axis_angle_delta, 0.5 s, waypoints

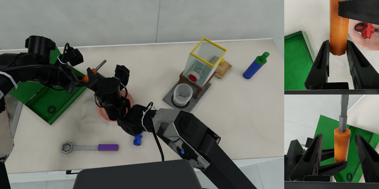R 477 128 191, 90 40 -19, 2 -47 -88, 42. L 466 174 168, 29 -51 -81, -86 -52 2, 23. Camera 98 -2 722, 47 -4 -88, -9 -100 0

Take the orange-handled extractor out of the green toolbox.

right position: 1.0 0.5 -0.7; rotation: -0.65 0.76 -0.02 0.8; gripper: 0.0
left position: 0.0 0.0 0.0; rotation: 0.25 0.17 0.95 0.4; gripper: 0.0
